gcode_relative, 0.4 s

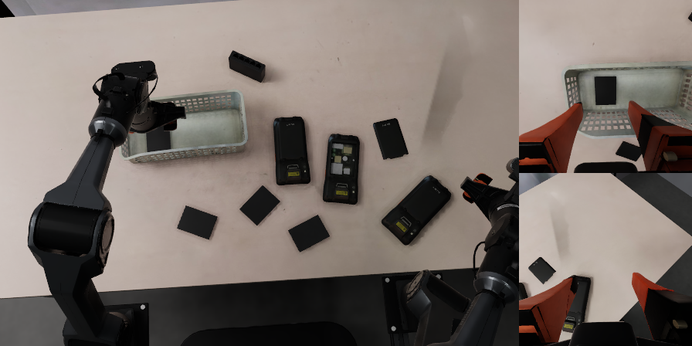R 166 -446 167, 42 -38 -82, -66 -75 0, 85. L 401 202 96, 14 0 -99, 0 -100 0, 70. Camera 2 17 1105, 26 -3 -96, -10 -99 0

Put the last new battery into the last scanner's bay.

T1 G91 G1 X0.0 Y0.0 Z0.0 A0.0 B0.0 C0.0 S85.4
T2 G91 G1 X1.2 Y-1.4 Z-34.5 A0.0 B-0.1 C0.0 S68.8
